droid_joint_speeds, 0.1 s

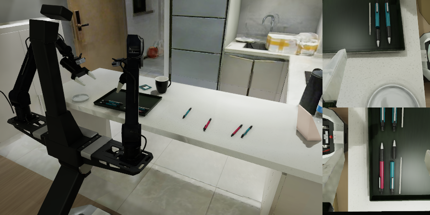R joints 31 135 -116 52 23 -61, 370 -23 151, 1 50 -87, 100 8 6, 99. L joints 7 129 -82 45 -58 97, 374 243 137, 7 -85 -53, -100 -8 -1, 97. Camera -577 -764 662, 78 41 -48, 47 -88 0

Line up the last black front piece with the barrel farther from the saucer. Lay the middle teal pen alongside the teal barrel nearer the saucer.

[-0.01, -0.02, -0.04, 0.06, 0.01, -0.01, 0.00, 0.00, 0.00, 0.00, 0.00, 0.00, 0.00, 0.00]
